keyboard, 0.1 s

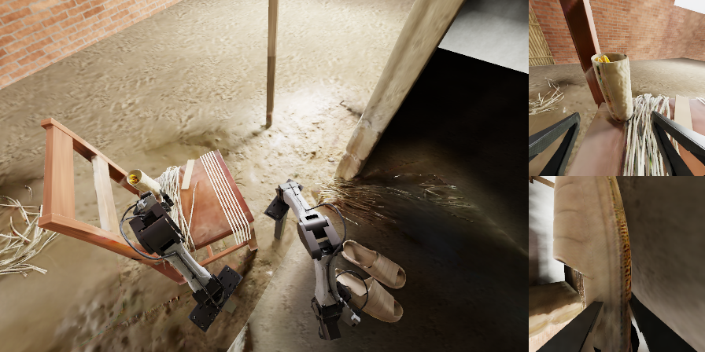R 332 1022 128, 76 58 30, -41 78 -48, 22. L -465 890 461, -56 14 82, 82 -4 57, 94. Camera 966, 1 84 54, 100 -1 0

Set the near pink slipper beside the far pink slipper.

R> f2 i1 x22
